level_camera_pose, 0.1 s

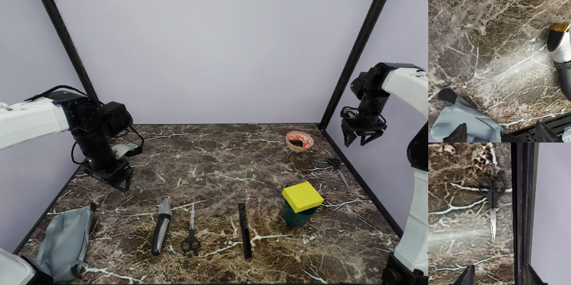R 485 427 497, 15 99 3, 99 -15 -6, 44. L -280 430 328, -1 100 -1, 89 0 -45, 63. Camera 581, -1 65 76, 100 1 0
R621607374515599503599485494044 L430608332499600499589500455063

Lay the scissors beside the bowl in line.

R622615376511599500599489493043 L430608332499600499589500455064
